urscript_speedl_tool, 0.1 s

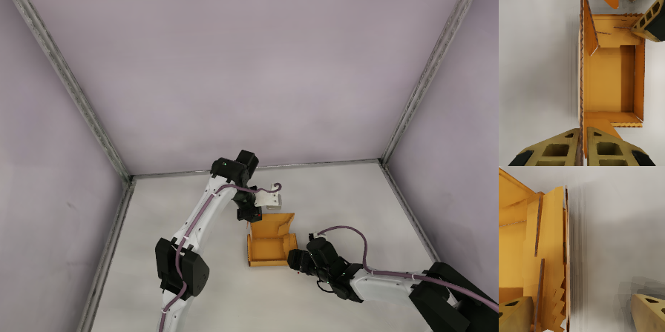R 148 851 364, -33 73 59, 91 41 1, 64. L 6 711 440, 37 93 1, 3 -1 -100, 1. Camera 884, -2 73 68, 100 3 0

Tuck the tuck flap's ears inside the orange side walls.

speedl(in_tool([0.000, 0.000, 0.000, 0.00, -0.03, -0.03]), a=5) # right
rq_move(80) # right
speedl(in_tool([0.000, 0.000, 0.000, 0.00, 0.00, 0.00]), a=5) # left
rq_move(255) # left
